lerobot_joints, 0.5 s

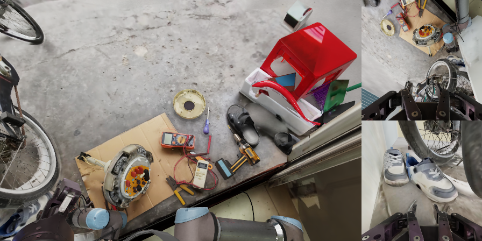R joints -20 -159 -52 -3 92 174, 465 599 40, 25 78 -57, 96 -25 8, 41. L joints -82 -72 -61 -96 100 -35, 393 270 719, 62 26 -74, -64 72 -27, 57. Camera 302 50 1138, 41 -11 -91, -26 -97 0
{"right_j1.pos": -20.1, "right_j2.pos": -159.4, "right_j3.pos": -51.9, "right_j4.pos": -3.0, "right_j5.pos": 91.6, "right_j6.pos": 173.8, "right_grip.pos": 47, "left_j1.pos": -82.0, "left_j2.pos": -72.0, "left_j3.pos": -61.2, "left_j4.pos": -96.2, "left_j5.pos": 100.0, "left_j6.pos": -35.3, "left_grip.pos": 65}

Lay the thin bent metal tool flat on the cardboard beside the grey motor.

{"right_j1.pos": -20.5, "right_j2.pos": -160.5, "right_j3.pos": -49.8, "right_j4.pos": -5.3, "right_j5.pos": 96.4, "right_j6.pos": 172.8, "right_grip.pos": 47, "left_j1.pos": -82.0, "left_j2.pos": -72.0, "left_j3.pos": -61.2, "left_j4.pos": -96.2, "left_j5.pos": 100.0, "left_j6.pos": -35.3, "left_grip.pos": 65}
